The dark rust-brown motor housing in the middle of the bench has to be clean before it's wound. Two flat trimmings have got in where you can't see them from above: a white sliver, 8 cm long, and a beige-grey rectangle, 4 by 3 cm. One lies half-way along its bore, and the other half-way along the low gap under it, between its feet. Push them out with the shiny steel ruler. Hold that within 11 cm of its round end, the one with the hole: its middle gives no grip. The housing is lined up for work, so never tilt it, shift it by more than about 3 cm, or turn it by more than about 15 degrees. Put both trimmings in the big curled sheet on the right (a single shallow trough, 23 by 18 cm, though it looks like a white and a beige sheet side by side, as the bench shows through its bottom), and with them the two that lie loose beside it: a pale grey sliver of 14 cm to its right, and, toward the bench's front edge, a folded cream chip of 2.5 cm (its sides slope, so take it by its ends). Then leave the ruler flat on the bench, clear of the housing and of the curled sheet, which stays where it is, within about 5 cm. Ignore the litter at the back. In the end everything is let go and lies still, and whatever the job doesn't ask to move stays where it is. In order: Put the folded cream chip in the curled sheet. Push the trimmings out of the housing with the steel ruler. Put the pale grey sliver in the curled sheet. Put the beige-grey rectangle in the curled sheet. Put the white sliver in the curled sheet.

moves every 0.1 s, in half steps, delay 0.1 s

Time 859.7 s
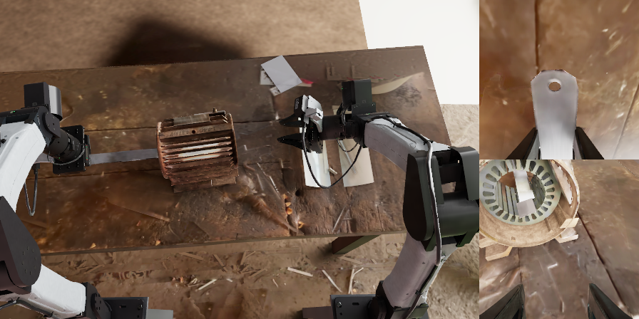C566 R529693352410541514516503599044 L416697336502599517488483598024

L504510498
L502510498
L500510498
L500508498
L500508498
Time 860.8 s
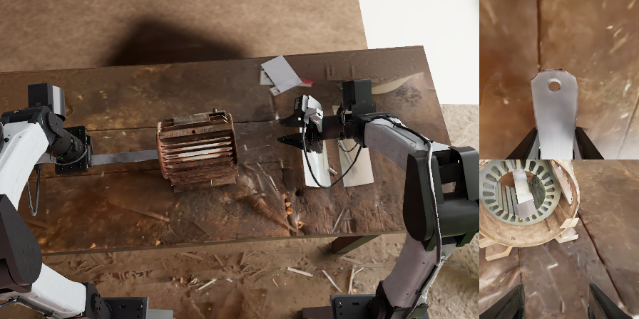C566 R529693352410541514516503599044 L416698336502599516489485598024

hold
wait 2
R470504495502490502500 L471490491498498502490
R441510490503482506500 L445480484496496502490
R415512487507476511500 L424472480496496502490
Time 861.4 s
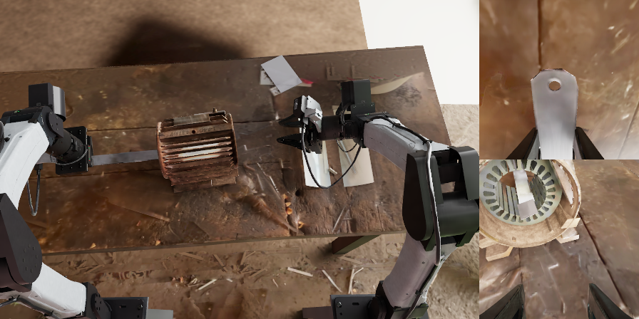C566 R527694352410541512515503599044 L415699335502599514488486598024

R436500494505482511500 L436470496
R440492496505482513500 L437472504504504500490
R434488501507480513500 L432476501504504498490
R414492497507476515500 L418478496502502496490
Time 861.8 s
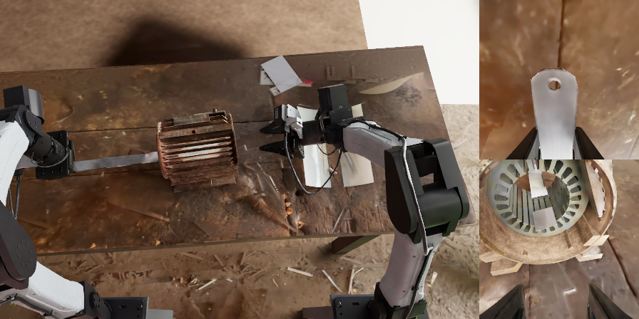C566 R517698349407537503504501600044 L405698331500600510485490598024

R434492495505482513500 L441478502504504496490
R438494496503482512500 L443484508507506495490
R434496499505480513500 L437492506507506495490
R424500496507478515500 L427498503507504493490
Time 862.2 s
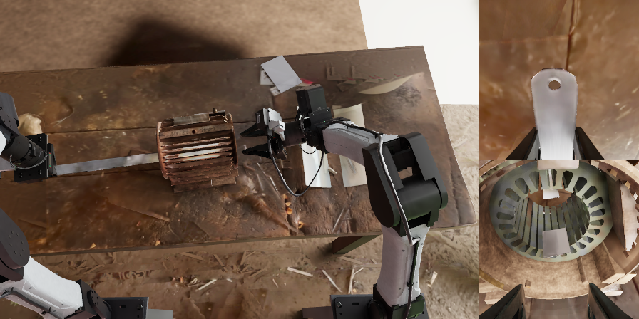C566 R506699347405532494493498600044 L394698329500600507484493598024

R436498494505482513500 L445494505507504493490
R464492498501488508500 L467502513506506499490
R485484507500496504500 L482508516504506502490
R493480511 L486514517502504504490
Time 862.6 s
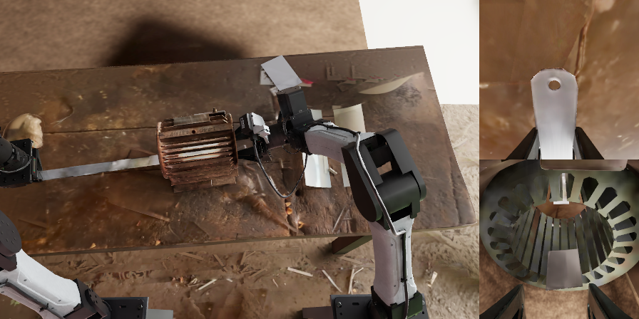C566 R497701345405528487485497599044 L386701327500600504483496599024

R495484510 L487516513500500504490
R495484510 L489512509
R495484510 L493510507500500502490
R495486508 L501508506
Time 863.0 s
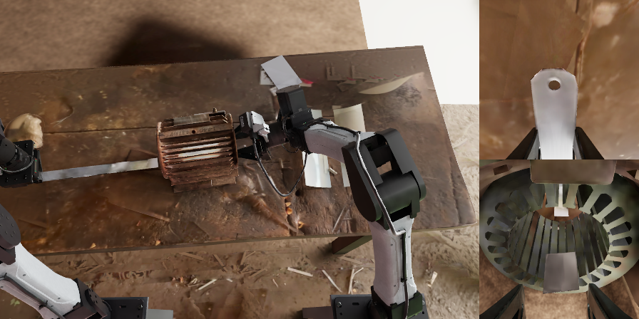C566 R497700346405528486485496599044 L384705328497600502484497599024

R498494504 L508508505500500502490
L516508504
L516508502498498500490
L510504501
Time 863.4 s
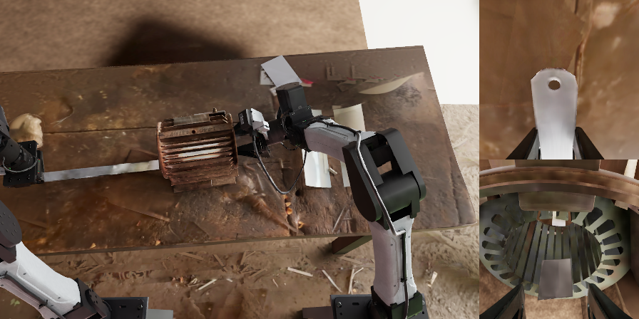C566 R496699346405527486485496599044 L385707328495600501484498599024

L506502501
hold
hold
hold
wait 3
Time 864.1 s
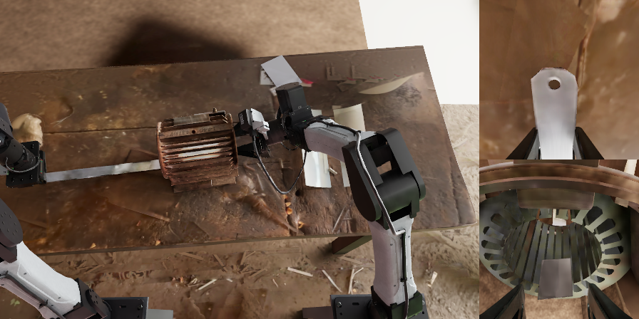C566 R496699346405527486485496599044 L385707328495600500483499599024

R486512497504500502500
R471526493506502505500
R475536489
R490548481488502495500
R503542486489504493500
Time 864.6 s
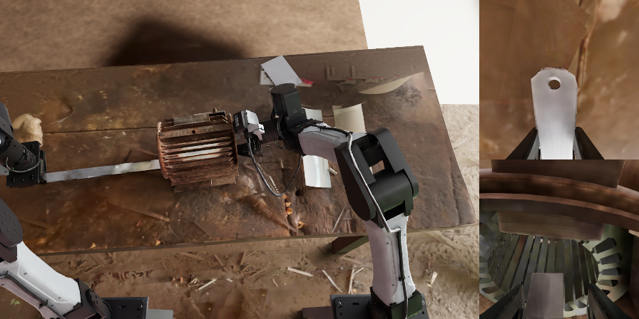C566 R492700347404523487484489598044 L386707328495600500483499599024

R507528493495504493500
R505520494496504496500
R505520494498504496500
R505520494496504496495
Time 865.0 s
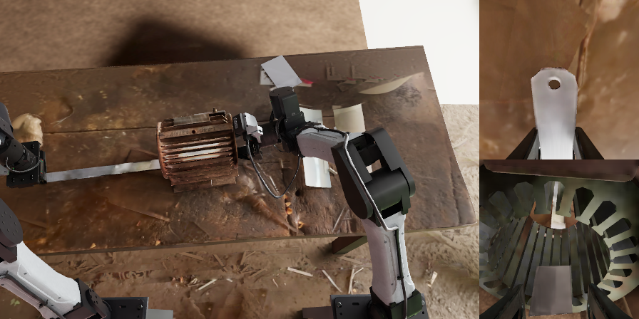C566 R492702346404524486484492598044 L386707328495600500483499599024

R505520494496504496495
R505516494498504496494
R502510498500502496494
R502504500500502498494
